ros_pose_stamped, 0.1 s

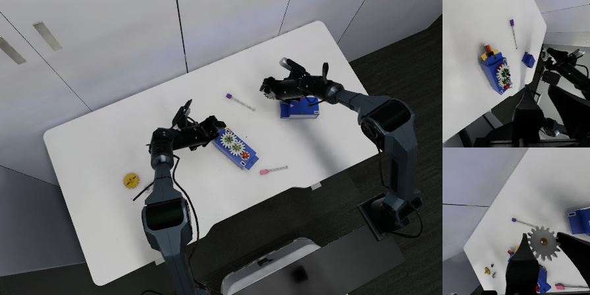R 497 -195 150, 45 24 -86, -55 -68 -48, 58. L 431 34 204, 3 -79 -61, 17 -60 78, 38. Camera 132 192 1229, 23 -13 -96, -43 -90 2
right_pose: {position: {x: 0.4975, y: -0.1945, z: 0.1497}, orientation: {x: -0.902, y: 0.343, z: -0.171, w: 0.199}}
right_gripper: {position: 0.0583}
left_pose: {position: {x: 0.4311, y: 0.0337, z: 0.2038}, orientation: {x: 0.893, y: 0.084, z: -0.024, w: 0.442}}
left_gripper: {position: 0.0381}

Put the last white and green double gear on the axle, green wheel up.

right_pose: {position: {x: 0.4809, y: -0.1587, z: 0.1649}, orientation: {x: -0.884, y: 0.383, z: -0.113, w: 0.245}}
right_gripper: {position: 0.0436}
left_pose: {position: {x: 0.4320, y: 0.0345, z: 0.2024}, orientation: {x: 0.857, y: 0.112, z: -0.044, w: 0.501}}
left_gripper: {position: 0.0382}
